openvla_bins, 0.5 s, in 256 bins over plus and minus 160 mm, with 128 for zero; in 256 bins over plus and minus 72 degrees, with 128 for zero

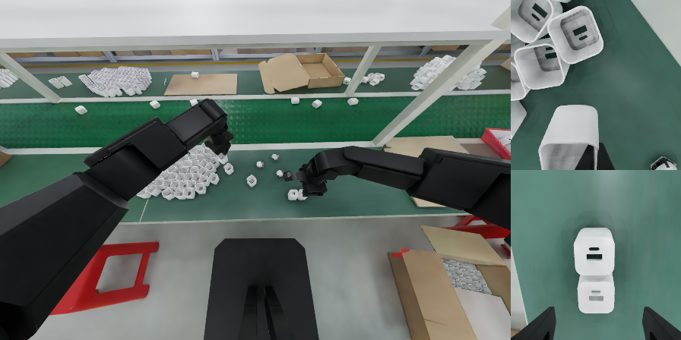R 189 69 553, -9 51 86, 0 -86 51, 59. L -137 -75 631, 3 48 87, 66 -67 35, 3. Base. Camera 602, -1 -50 -86

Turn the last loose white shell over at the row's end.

89 102 111 129 79 157 153 153 155 97 144 174 121 0 128 128 128
